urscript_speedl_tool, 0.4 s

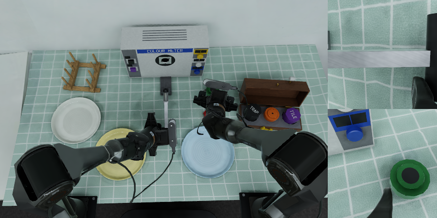R 166 778 375, 18 65 74, 97 0 -24, 66. L -38 825 260, 23 85 48, 1 49 -87, 18. Camera 858, -2 92 38, 100 2 0

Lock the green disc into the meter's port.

speedl(in_tool([-0.008, -0.002, 0.029, 0.00, 0.00, 0.00]), a=5) # right
rq_move(83) # right
speedl(in_tool([0.000, 0.000, 0.000, 0.00, 0.00, 0.00]), a=5) # left
rq_move(255) # left
